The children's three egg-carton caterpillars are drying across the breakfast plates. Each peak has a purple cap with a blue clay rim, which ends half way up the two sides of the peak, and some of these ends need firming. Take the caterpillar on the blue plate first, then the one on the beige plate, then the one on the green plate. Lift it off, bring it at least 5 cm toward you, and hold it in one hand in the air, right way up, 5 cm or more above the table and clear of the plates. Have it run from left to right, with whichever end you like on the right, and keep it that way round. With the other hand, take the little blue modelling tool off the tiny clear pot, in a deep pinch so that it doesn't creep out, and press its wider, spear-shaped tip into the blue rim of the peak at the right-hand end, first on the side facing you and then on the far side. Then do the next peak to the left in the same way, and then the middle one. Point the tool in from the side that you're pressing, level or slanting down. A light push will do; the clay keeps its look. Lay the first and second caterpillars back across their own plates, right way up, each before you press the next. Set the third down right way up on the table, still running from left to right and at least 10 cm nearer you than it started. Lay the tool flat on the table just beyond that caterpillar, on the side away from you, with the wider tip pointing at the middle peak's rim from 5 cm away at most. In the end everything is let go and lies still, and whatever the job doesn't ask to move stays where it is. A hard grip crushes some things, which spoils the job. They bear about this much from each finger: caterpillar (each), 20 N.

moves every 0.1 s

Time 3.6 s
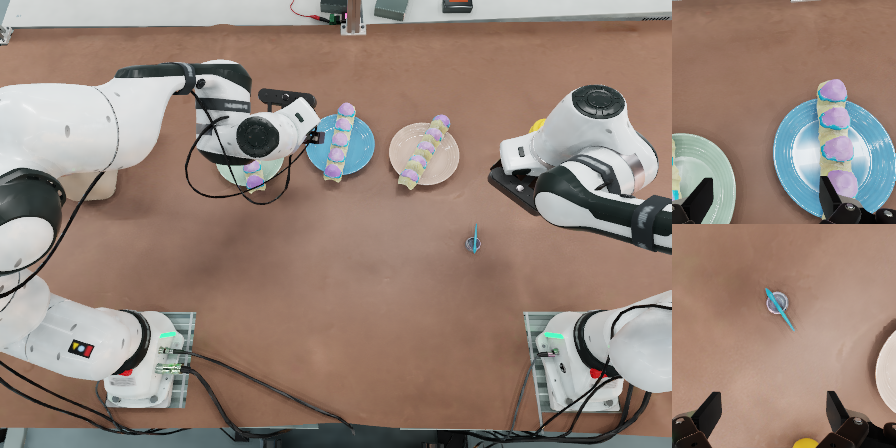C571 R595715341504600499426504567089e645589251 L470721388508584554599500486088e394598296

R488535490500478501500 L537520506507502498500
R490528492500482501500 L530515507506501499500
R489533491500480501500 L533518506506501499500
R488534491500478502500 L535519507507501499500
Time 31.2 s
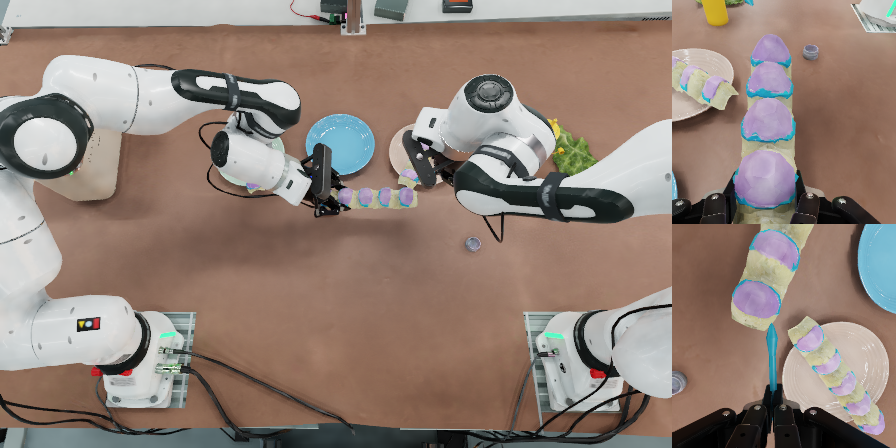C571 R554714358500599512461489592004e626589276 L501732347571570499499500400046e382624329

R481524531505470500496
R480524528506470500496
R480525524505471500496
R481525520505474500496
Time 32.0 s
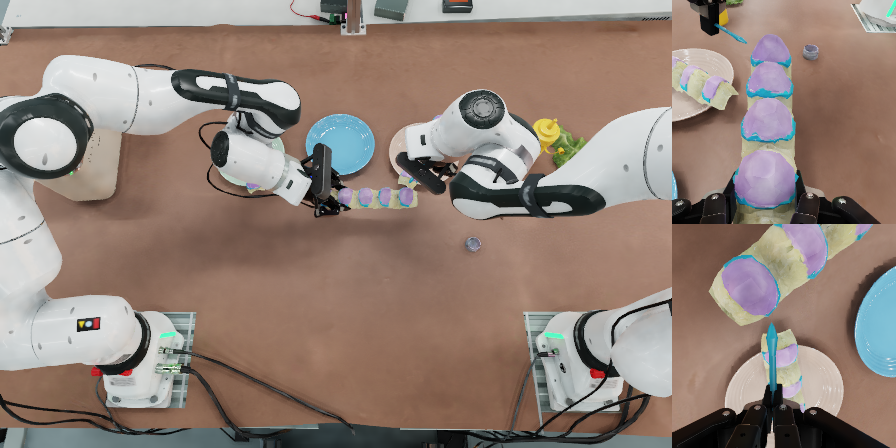C571 R547723367492597522421480558004e621592284 L501732347571570499499500400046e382624329

R485512508504480500496
R485511507503480500496
R485511507503480500496
R487511506502484501496
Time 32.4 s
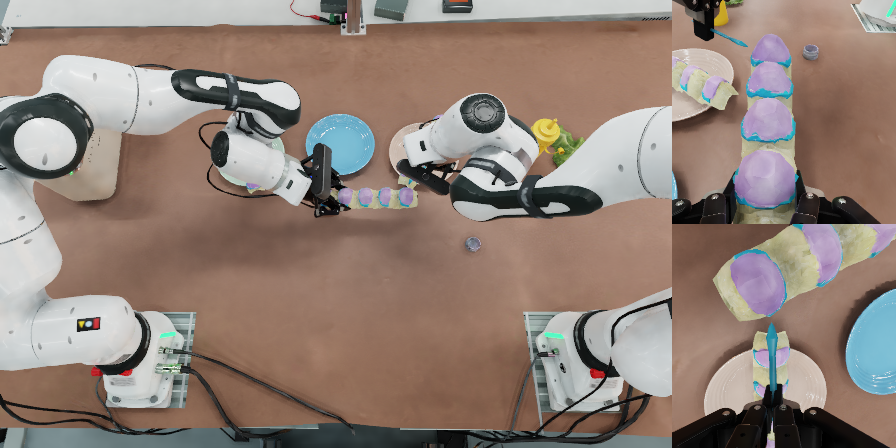C571 R545724369489596524412479543004e620593286 L501732347571570499499500400046e382624329

R488511504501490501496
R490511503500494501496
R491510502500495501496
R491510502500496501496
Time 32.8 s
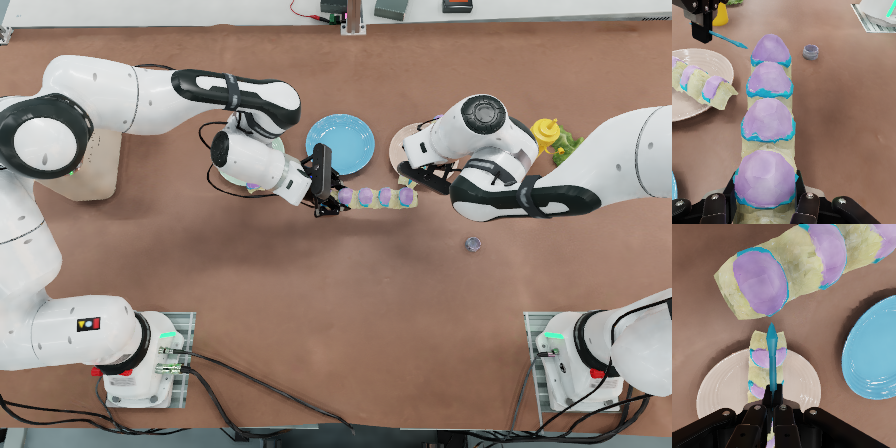C571 R544724369487596525411478539004e620593286 L501732347571570499499500400046e382624329

R492510502500496501496
R493509502499497501496
R495507503
R496503503
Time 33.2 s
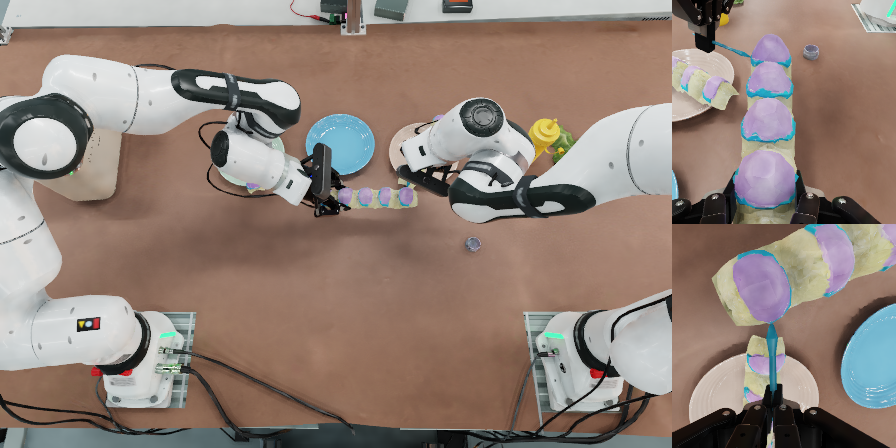C571 R543727369486596524409478536004e619594288 L501732347571571499499500400046e382623329

R497499503
R497497502
R498497500
hold
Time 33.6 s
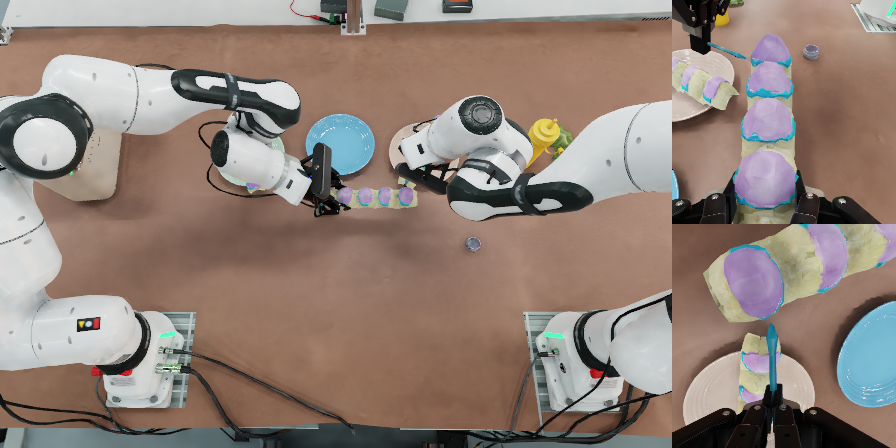C571 R542726370485596525409477536004e618594289 L501731347571571499499500400046e382623329

R501500498
R501500498
R501500498
R501500498
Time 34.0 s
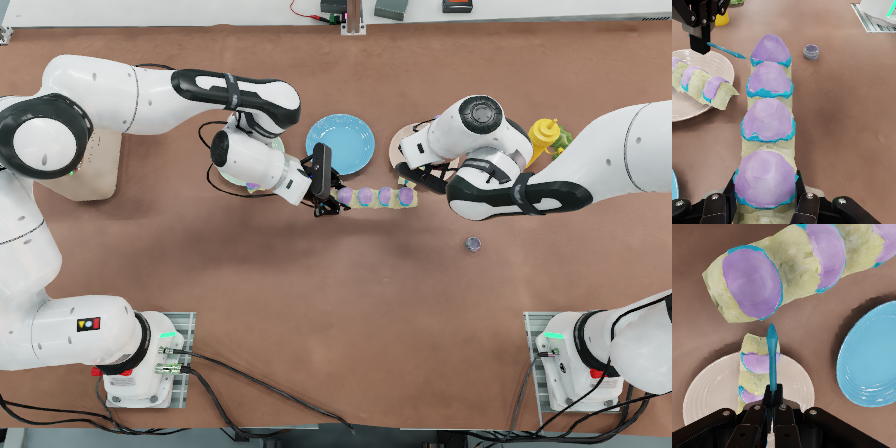C571 R542726370485596524410477536005e618594289 L501731347571571499499500400046e382623329

R501500498
R501500498
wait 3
R501499496
R501498493
R502498492
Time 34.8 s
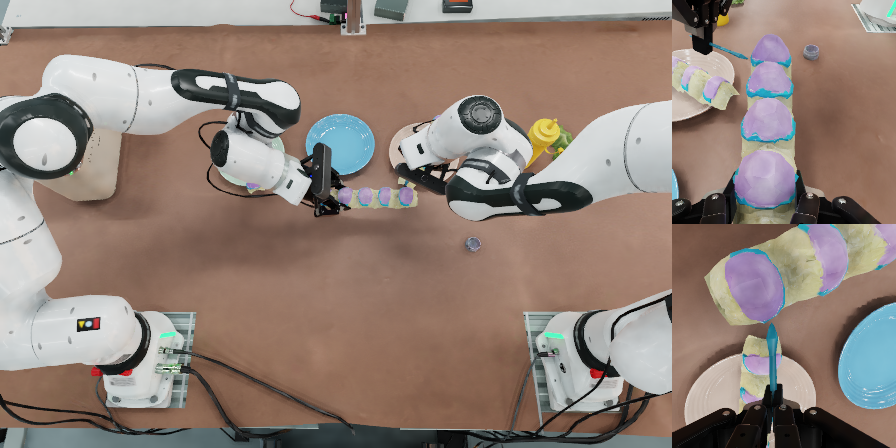C571 R542727369486596524410478536005e618594289 L501731347571571499499500400046e382623329

R502498489
R503498487
R504498489
R505497491
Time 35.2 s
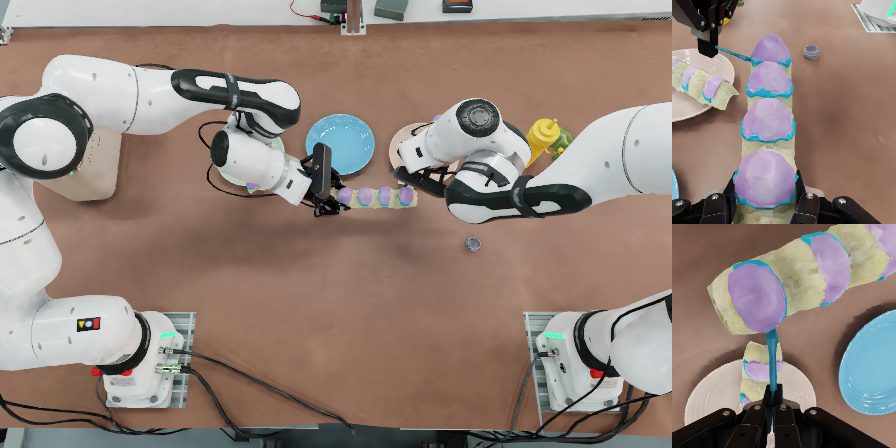C571 R541727368486596523409478535005e618594289 L501731347571571499499500400046e382623329

R505495493
R505495494
R505495494
R505495494
R504495494
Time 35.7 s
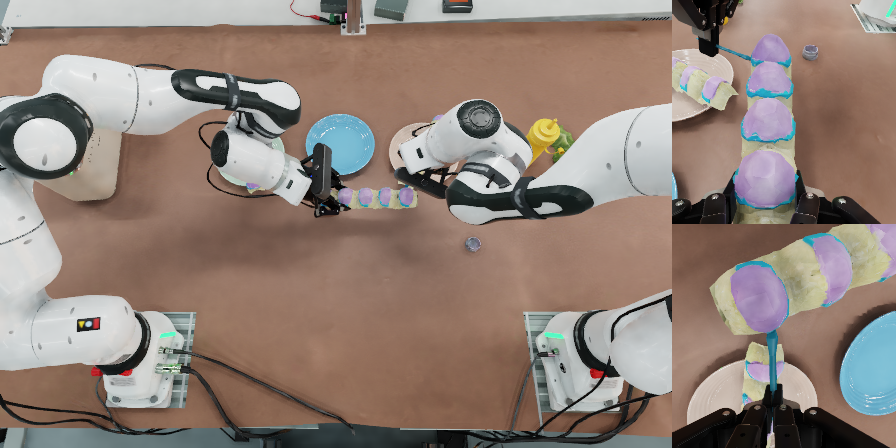C571 R541727367486596523409478535005e618594288 L501731347571571499499500400046e382623329

R503496496
R502498497
L499501502
L499501502
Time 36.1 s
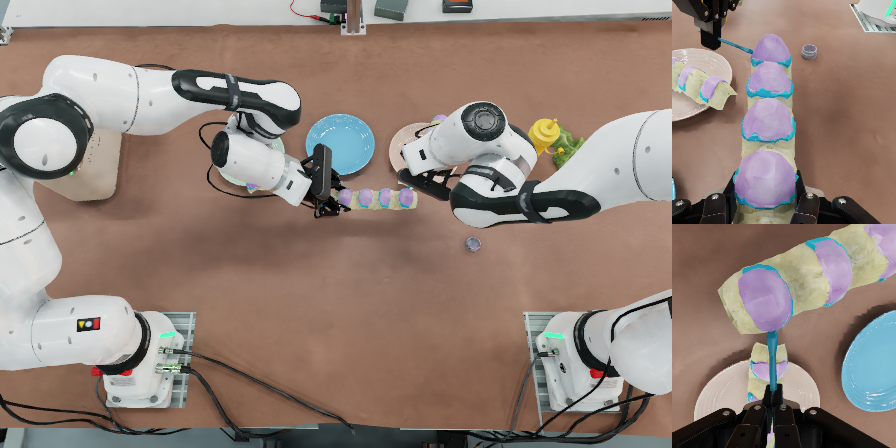C571 R543725366486596524410478537005e620593286 L501732346571571499499499400046e382623329

R499502501 L499500502
R498502502 L500500502
R498502502 L500500502
R499502502 L500500502
R499502502 L500500502
R499502502 L500500502
R499502502 L500500502
R499502502 L500500502
R499502502 L500499502
R499502502
R499502501
R499502501
R499502501
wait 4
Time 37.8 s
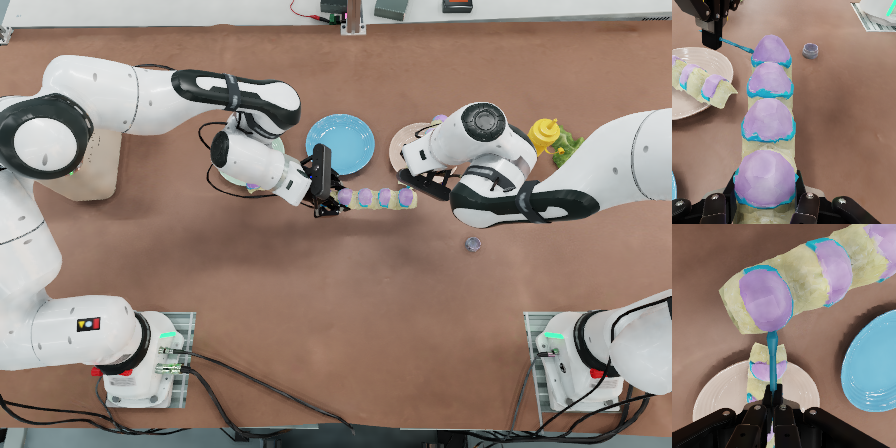C571 R542726366485596524410477537004e619593286 L501732347571571499499499400046e382623329

hold
hold
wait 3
R502500503500503499496
R503500506499505499496
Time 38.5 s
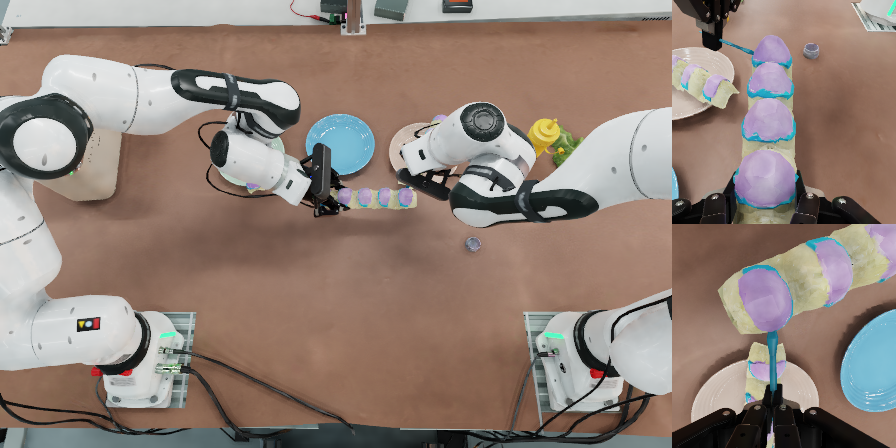C571 R542726366486596524410477537004e619593287 L501732347571571499499500400046e382623329

R507499508497513499496
R511497509495520499496
R513491506494525500496 L501501498
R513484503493527500496 L501502497
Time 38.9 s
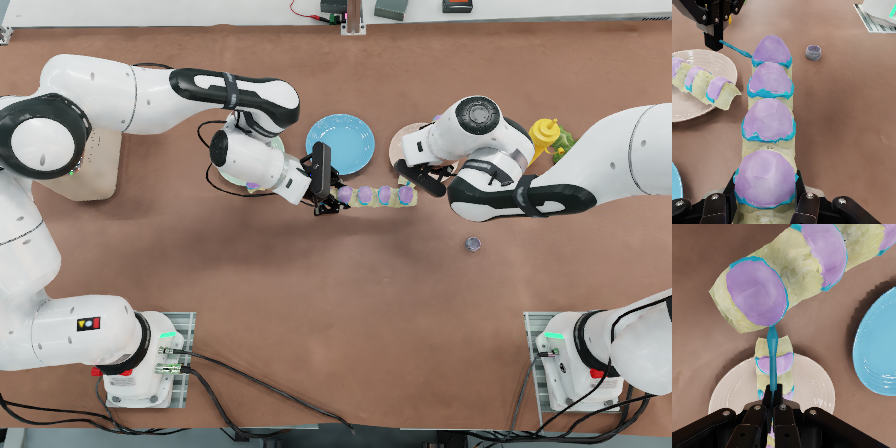C571 R545727368491597522418480553004e619593287 L501731348571571500500500400046e382623329

R512478497493528501496 L501503496
R512472491493529501496 L501503496
R510468485493530501496 L501503496
R510465481493530501496 L501503496
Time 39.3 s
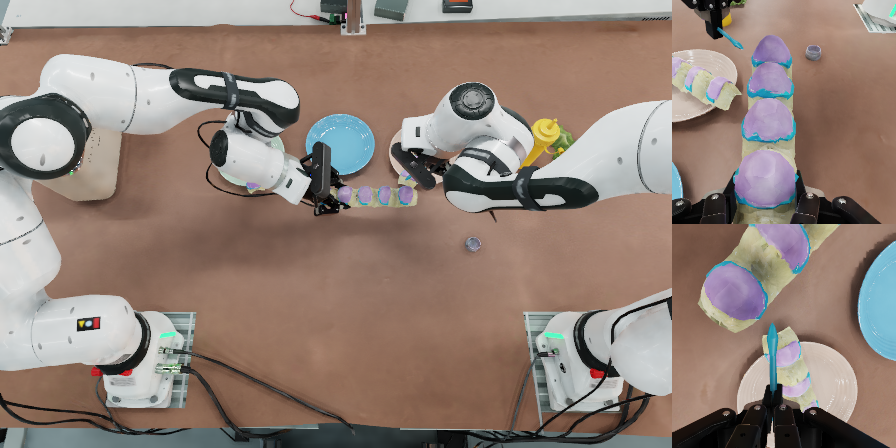C571 R548723367497599517436485575004e620593286 L501731348571571500500500400046e382623329

R508466477493529502496 L501503496
R506469474493529502496 L501503496
R504474470493529502496 L501503497
R502478467492529502496 L500503497
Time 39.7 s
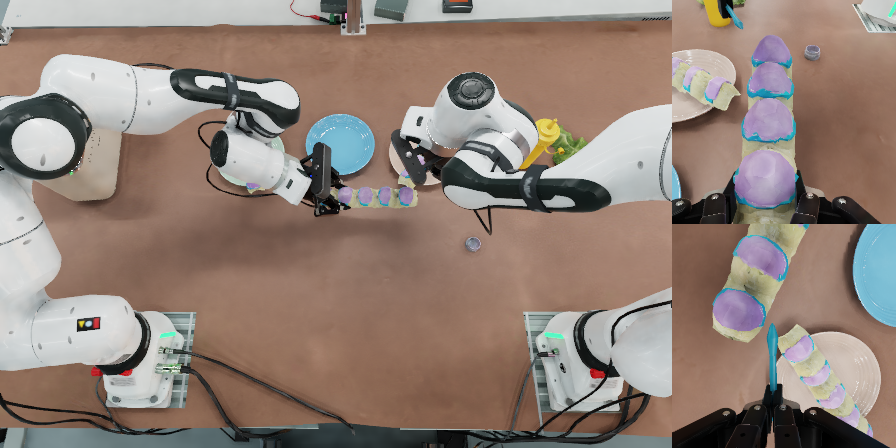C571 R549717361501599511460490591004e622591281 L501731347571571500500500400046e382623329

R498483465492529502496 L500502498
R496485464492529502496 L499502499
R494487463492529502496 L499502500
R493488462492529502496
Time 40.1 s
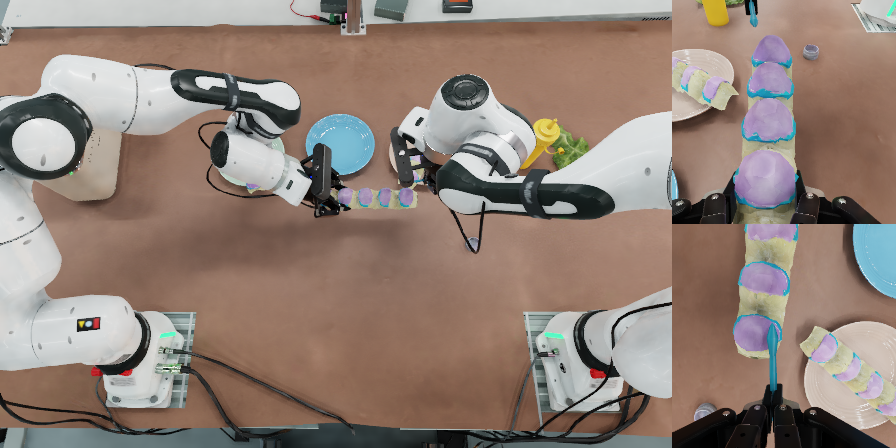C571 R548716353503600504484496599004e622590279 L501731347571571500499500400046e382623329

R492489462492529502496
R491489462493529502496
R490491463493529501496
R489493463493529501496
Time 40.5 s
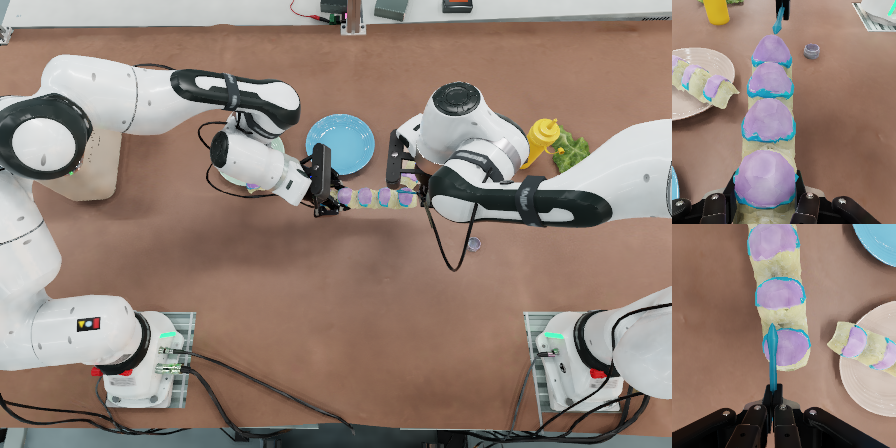C571 R544717342503600496516503599004e622590278 L501732347571571500500500400046e382623329

R489496464492529502496
R488499465492529502496
R489504468492529502496
R488507469492529502496
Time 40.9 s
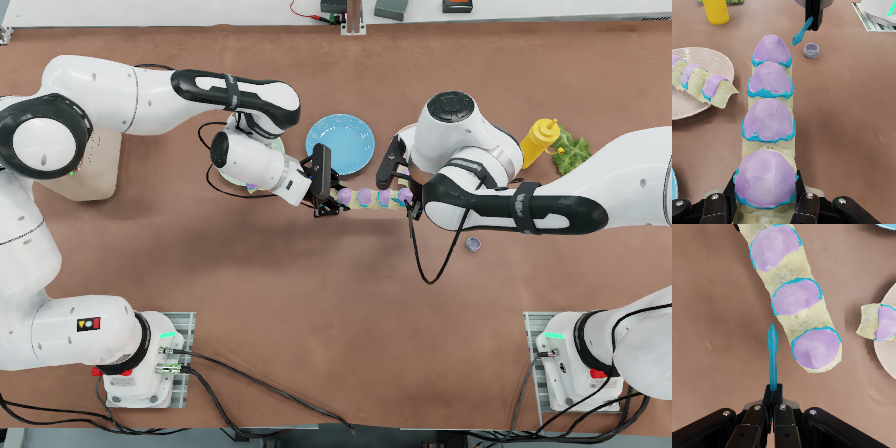C571 R540718333501599489543509590004e621590277 L501732347571571500500500400046e382623329

R487510473492529502496
R485512476492529502496
R484512482492530502496
R484512485492530502496
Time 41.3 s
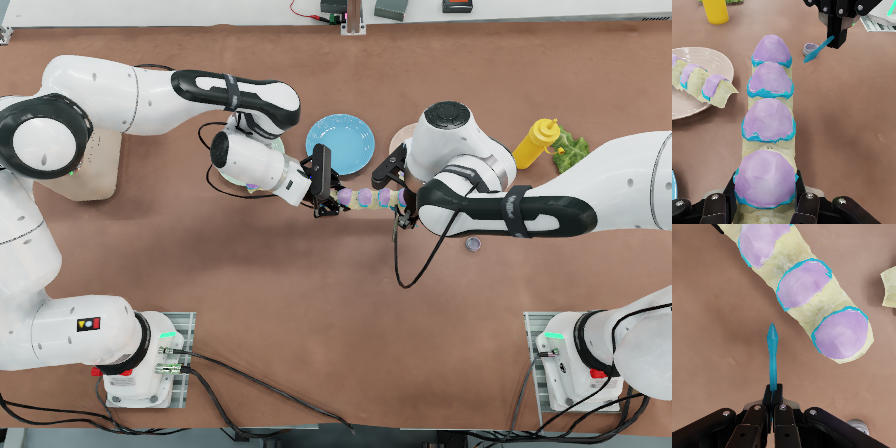C571 R537722327497598482567515573004e619591278 L501732347571571499500500400046e382623329

R483510489493530503496
R483508492493529503496
R483505494493529503496
R484502496493528502496
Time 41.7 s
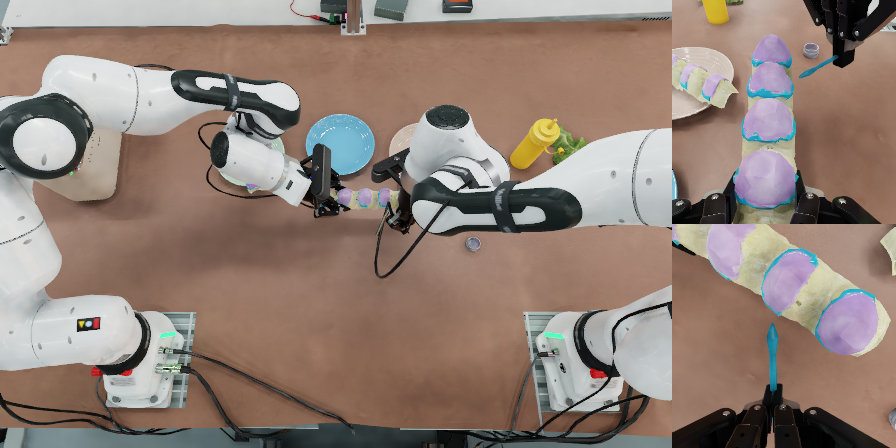C571 R534725325492597478583519553004e617592281 L501732347571571499500500400046e382623329

R487499497495522502496
R490498501497514503496
R492498505498508503496
R493498506499505503496
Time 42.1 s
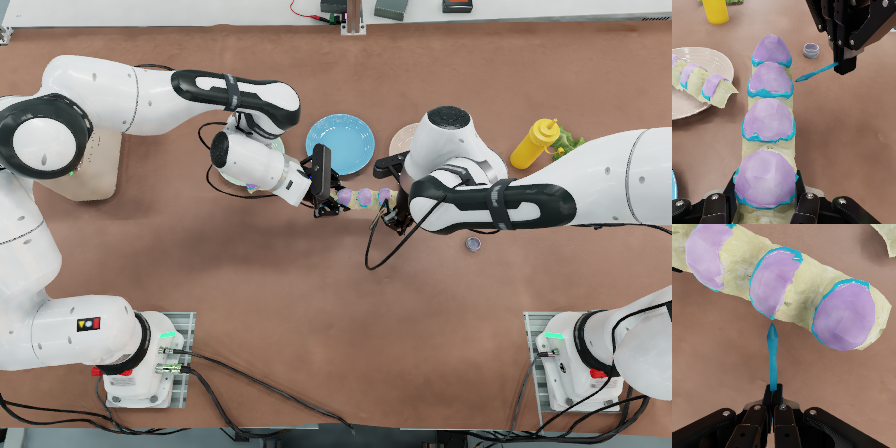C571 R532727324489597476590520539004e616593282 L501732347571571499500500400046e382623329

R494499508499504503496
R494499511499503503496
R495498510499503503496
R495497509499503503496
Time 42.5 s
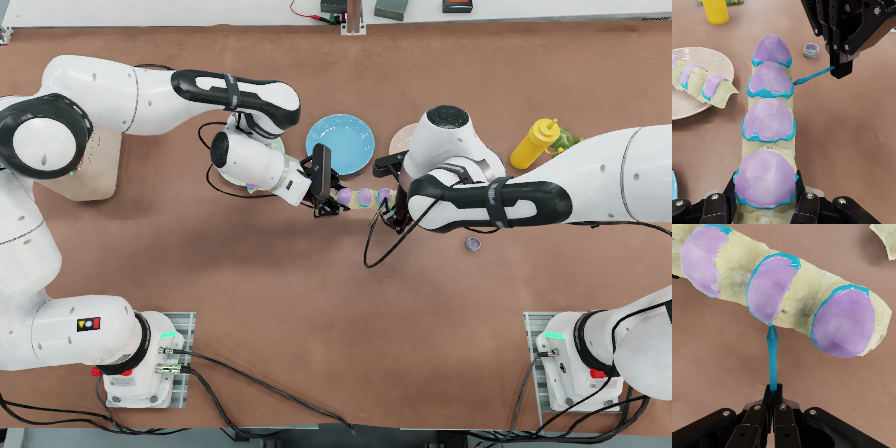C571 R531728325489596476590520538004e616593283 L501732347571571499500500400046e382623329

R496496507499502503496
R496495506499502503496
R496495506499502503496
R497494505499502503496
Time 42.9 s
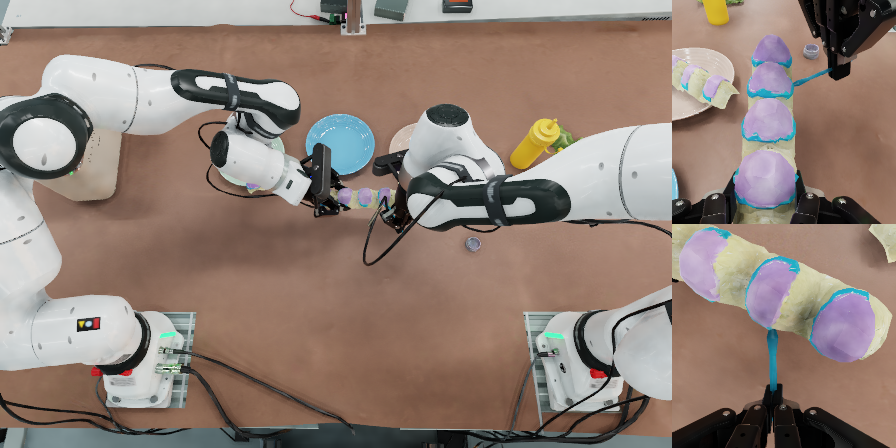C571 R531728326488596476591520537004e616593283 L501732347571571499500500400046e382623329

R497495504499502503496
R498496503
R498497502 L500501498
R498497501 L500501497
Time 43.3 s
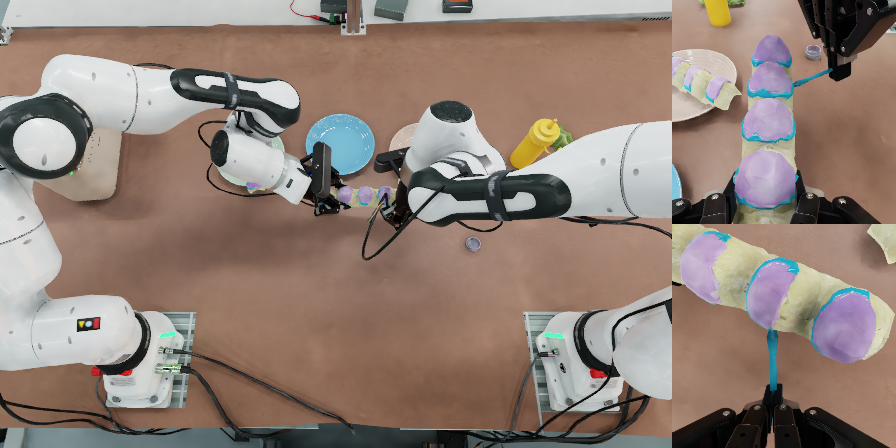C571 R531727327486596475591522535004e616593284 L501731348571570500500500400046e382623329

R499497501 L500501496
R499498501 L500501496
L500501497
L500501497
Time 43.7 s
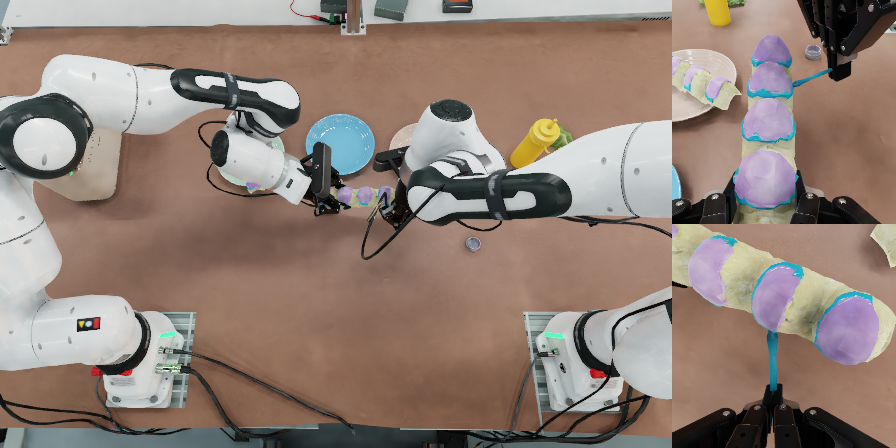C571 R530727327485596475591523536004e616593284 L501732348571570500500500400046e382623329

L500501497
L500501497
L500501497
L500500497
L500500498
L500500498
L500500498
L500500498
L499500498
hold
R503500496501498500496
R504500492502495500496
R508499491504487500496
R512497491506480499496
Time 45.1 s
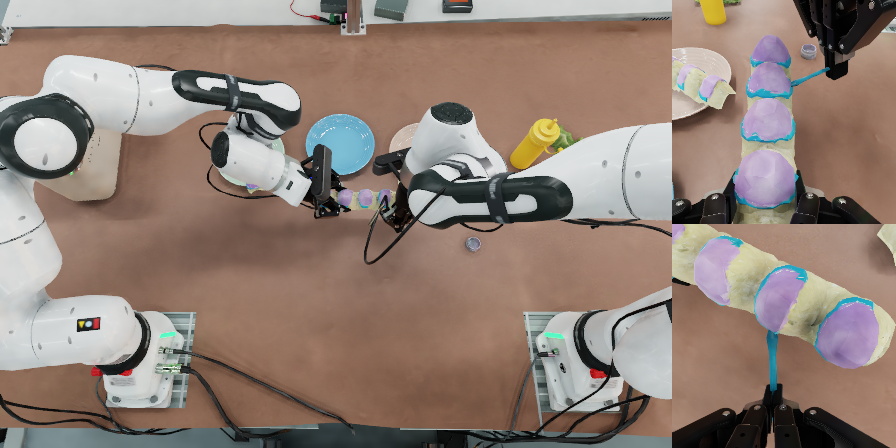C571 R531727326486596476588523542004e616593283 L501732346571571498499499400046e382624329

R515491495507475499496 L500499504
R517486497508473498496 L499499507
R518482500507472497496 L499499509
R519478502507471497496 L499499509
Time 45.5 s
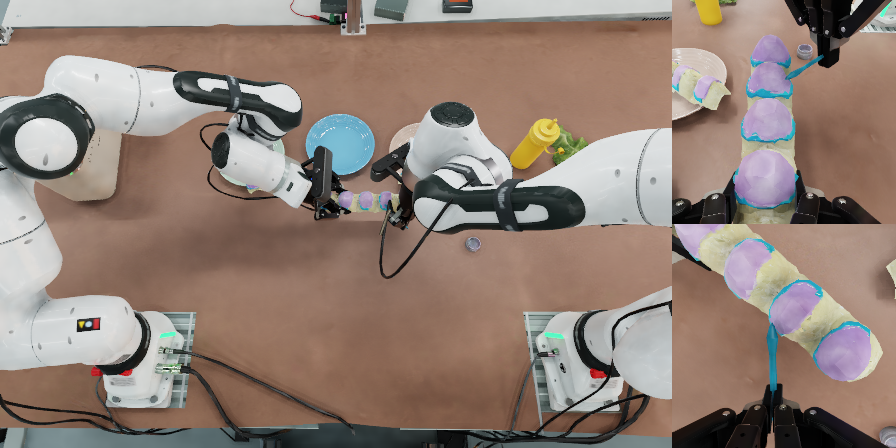C571 R533723327490598481574520564004e619592280 L502732345571571497498499400046e383624329

R519477506507470496496 L499499509
R519476510507470496496 L499499509
R517478514507471496496 L499499509
R515480518507471496496 L499499507
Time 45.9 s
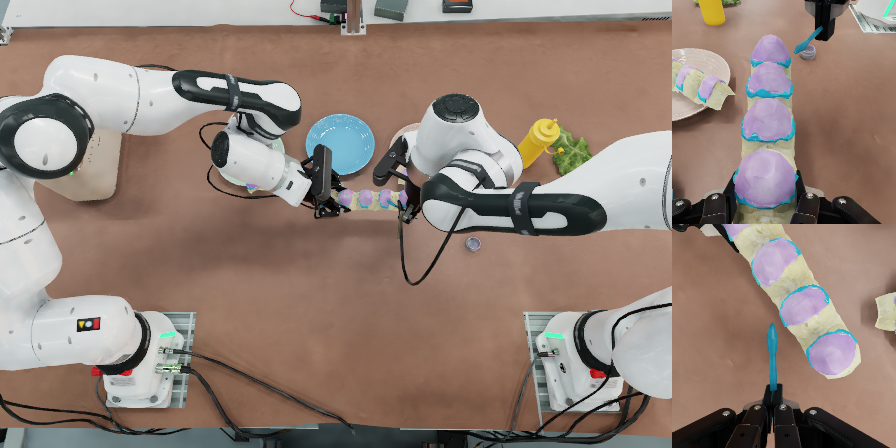C571 R537717331494599487552514584004e622590276 L501732346571570498499499400046e382624329

R513484522507471496496 L499500504
R512488525506471496496
R511493527506471496496
R510496529506471495496
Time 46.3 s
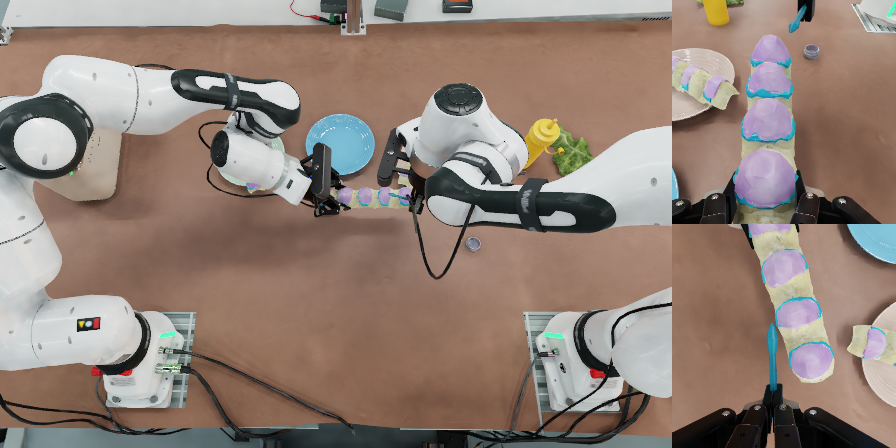C571 R539714338497600494526507596004e623590276 L501732347571570499499500400046e382624329

R508498532506472495496
R504500533507472496496
R501503534507472496496
R498506535507471496496
